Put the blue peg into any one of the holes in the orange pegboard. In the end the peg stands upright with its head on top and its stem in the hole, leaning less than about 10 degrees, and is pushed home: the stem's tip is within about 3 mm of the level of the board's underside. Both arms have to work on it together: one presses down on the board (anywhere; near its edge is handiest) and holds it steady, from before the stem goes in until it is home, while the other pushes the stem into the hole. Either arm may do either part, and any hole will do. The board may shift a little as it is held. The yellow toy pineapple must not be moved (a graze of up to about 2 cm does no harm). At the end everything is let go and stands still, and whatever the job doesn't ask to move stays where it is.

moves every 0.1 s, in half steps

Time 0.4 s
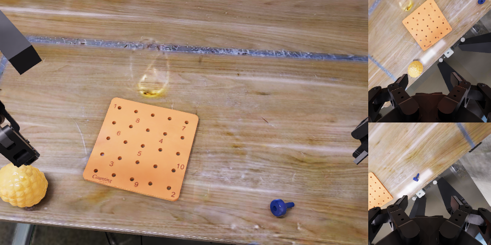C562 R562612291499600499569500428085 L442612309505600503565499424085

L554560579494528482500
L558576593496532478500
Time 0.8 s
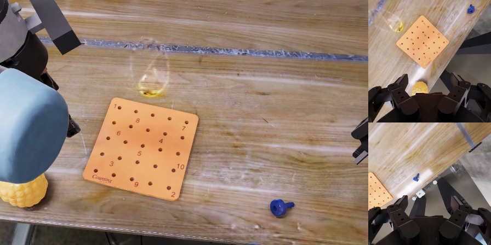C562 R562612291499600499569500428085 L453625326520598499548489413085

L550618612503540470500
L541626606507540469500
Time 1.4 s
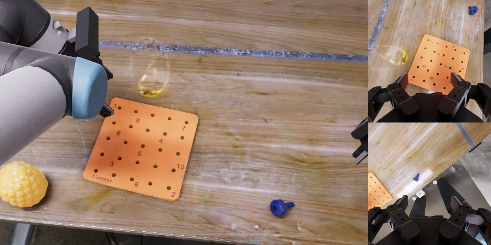C562 R562612291499600499569500428085 L461656351545589496513489401085

L497610549515528474500
L496592537516522480500
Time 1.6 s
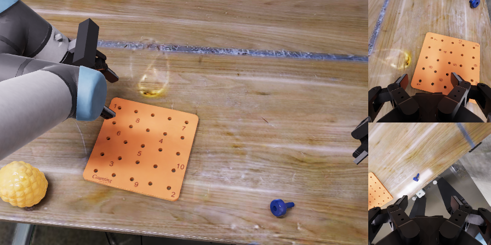C562 R562612291499600499569500428085 L461668357553585497501495400085

L494570525513516485500
L495546513507508491500
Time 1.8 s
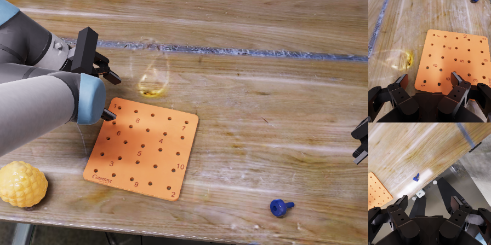C562 R562612291499600499569500428085 L461674359557582498496500400085

L496522502
L498508498
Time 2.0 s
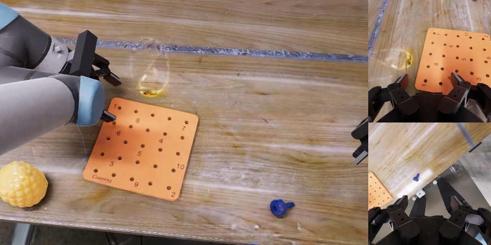C562 R562612291499600499569500428085 L461675359558582497496500400085

L498504498
L498504498
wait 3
R500504502
R501518510498504496500
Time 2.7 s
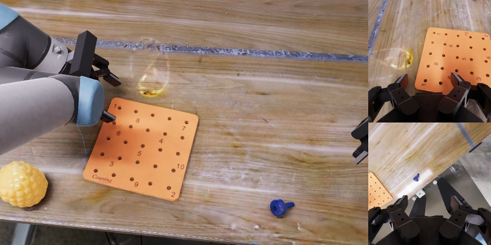C562 R562613291499600499569500428085 L460675359558582497496500400085

R502540520495506490500
R501562530494512482500
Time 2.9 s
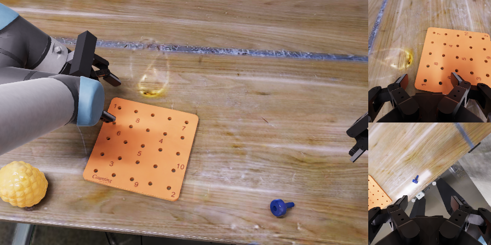C562 R562616293503600498567497426085 L460675359558582497496500400085

R498582538494514479500
R490596543495516474500
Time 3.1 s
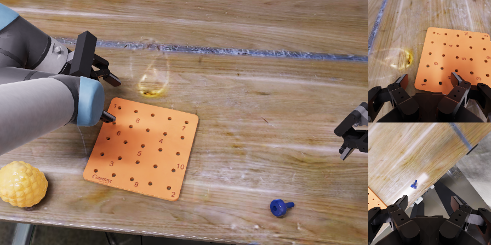C562 R562624297510599496563491423085 L460676359557582497496500400085

R482608544497518470500
R472616541503520466500
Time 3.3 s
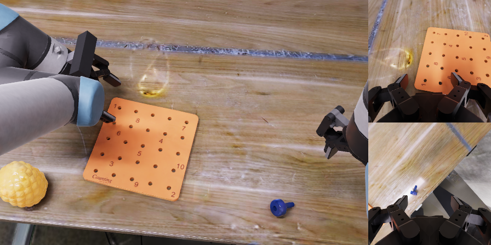C562 R560633301519598495558485420085 L460676359557582497496500400085

R463620536506522463500
R455620529512520463500
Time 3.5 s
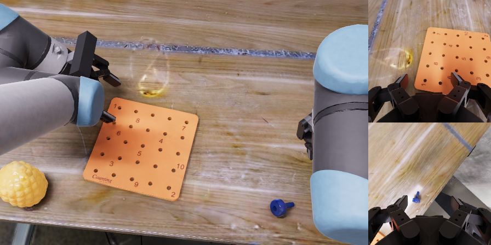C562 R557644304530595496550481416085 L460676359557582497496500400085

R447616517516520464500
R444608506523518466500
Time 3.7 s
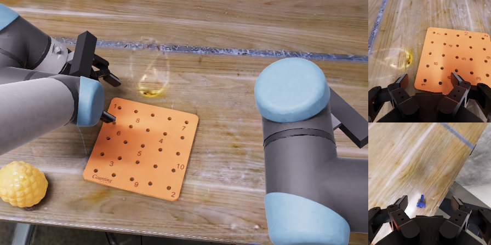C562 R552654306540592499543481412085 L460676359557582497496500400085

R443598496527516467500
R446584487529514471500
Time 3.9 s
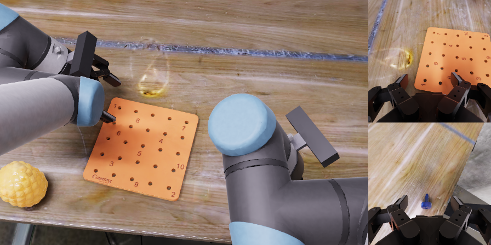C562 R547662306549587505536485408085 L460676359557582497496500400085

R450572481530512475500
R457558476528508481500
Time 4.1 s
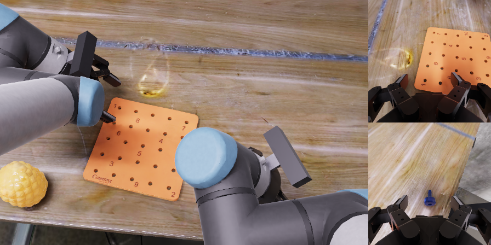C562 R543668304556582511532491406085 L460676359557582497496500400085

R465546475524506483500
R476532480519504490500
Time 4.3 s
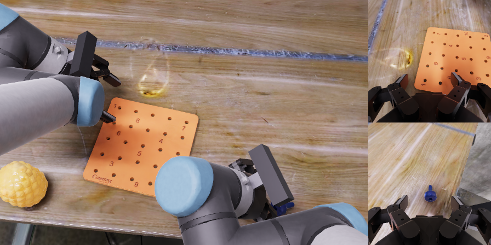C562 R540672302560578516530497405085 L460676359557582497496500400085

R485520487513504493500
R493508493506502497500
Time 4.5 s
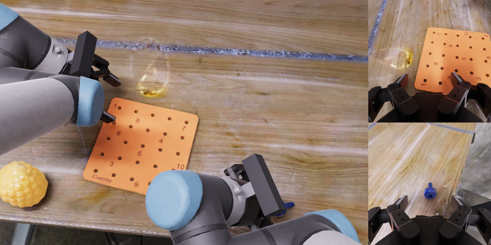C562 R538674302561577519529500404085 L460676359557582497496500400085

R500504496
hold
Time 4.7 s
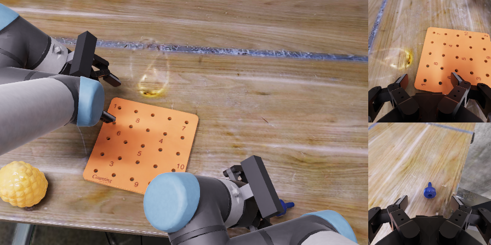C562 R538674301562576519529500404085 L460676359557582497496500400085

hold
hold
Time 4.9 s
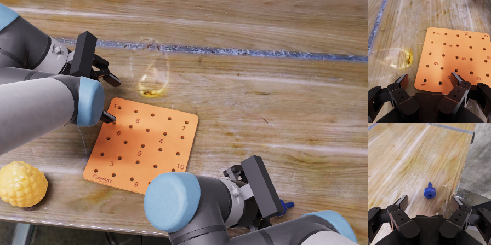C562 R538674301562576519529500404085 L460676359557582497496500400085

hold
R502502498 L500500498500500500483
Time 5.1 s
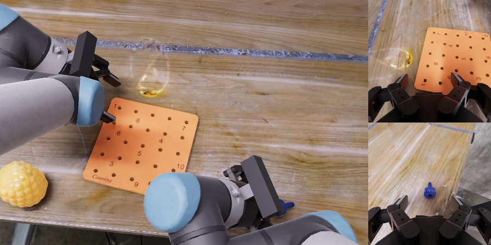C562 R538674301562576519529500404085 L460676359557582497496500400085

R504504500 L500502498500500500483
R508510501500500500488 L498504498500500500467
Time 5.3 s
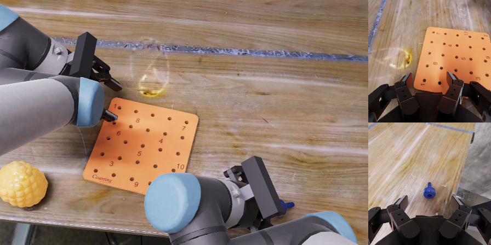C562 R539674301562576519529500404085 L460676359557582497496499400068

R512516503500500500488 L498504500500500500482
R515520505500498500478 L498504498500500500467
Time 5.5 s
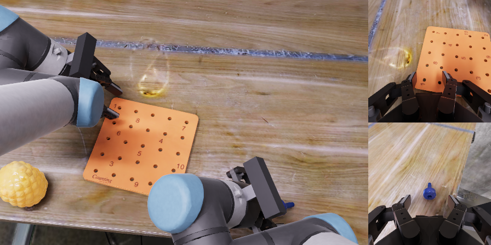C562 R540676302562576519529500404073 L460676359557582497496499400051

R517522504500498500489 L498504498500500500482
R517522506500498500484 L498504498502500500467
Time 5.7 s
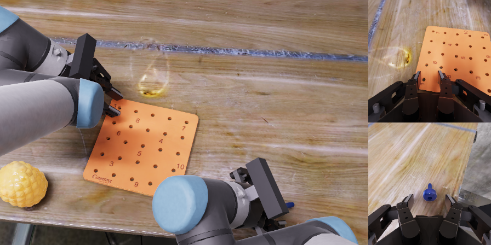C562 R541678302561576520530500405063 L460677358557582497496499400034

R519524504500500500494 L498506498502500500482
R517522504498500500492 L498506498500500500467
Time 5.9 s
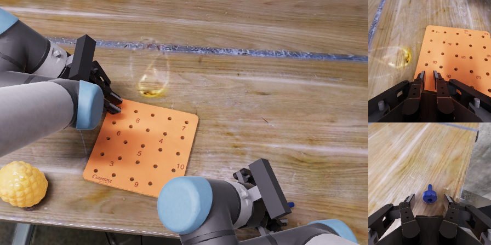C562 R543680303562576520530500405057 L460677358558582497496500400017

R517522504 L498506498500500500482
R513518505 L498504500500500500484
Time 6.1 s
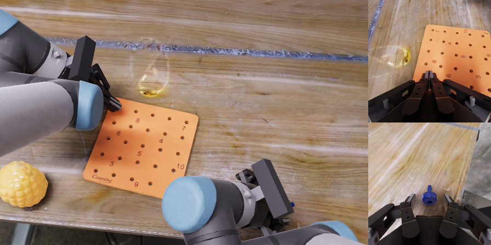C562 R544681303561576519530500405055 L460678358557582497496499400001

R510516503 L498504500
R506510501 L498504500
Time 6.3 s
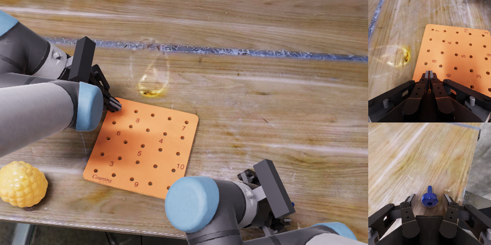C562 R545682303562576519530500405055 L459678358557582497496500400001

R504506500 L498506498
L498506498
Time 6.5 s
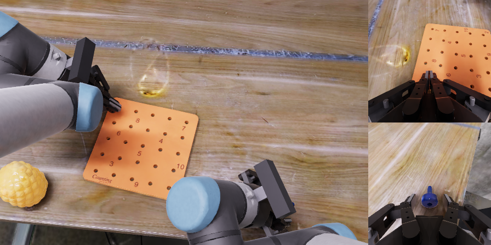C562 R545683303562576519530500405055 L459679358557582497496500400001

R500500500 L498506498
R500500500500500500460
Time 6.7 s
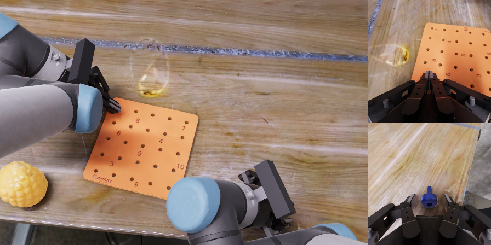C562 R545683303562576519530500405054 L459679358557582497496500400001

R500500500500500500460
R500500502502500500460
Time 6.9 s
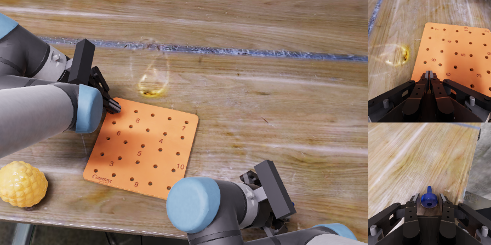C562 R545683303562576519530500405035 L459679358557582497496500400001

R500500502500500500461
R500500500500500500469
